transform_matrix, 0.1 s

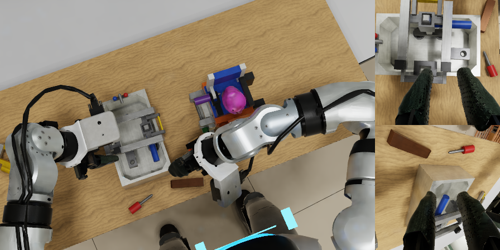R 225 35 128, 12 54 -83, -26 82 50, 22. L 298 141 143, -2 -49 -87, -100 6 -1, 25. Camera 85 78 951, 24 -10 -97, -38 -92 0
right matrix: -0.959 -0.257 0.124 0.225 -0.150 0.825 0.545 0.035 -0.242 0.504 -0.829 0.128; gripper: 0.022
left matrix: -0.058 -0.998 -0.017 0.298 -0.870 0.059 -0.490 0.141 0.490 -0.014 -0.871 0.143; gripper: 0.025

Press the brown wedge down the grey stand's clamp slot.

right matrix: -0.887 -0.437 0.149 0.207 -0.291 0.780 0.554 0.024 -0.358 0.449 -0.819 0.116
left matrix: -0.059 -0.998 -0.015 0.298 -0.867 0.058 -0.494 0.140 0.494 -0.016 -0.869 0.142; gripper: 0.026
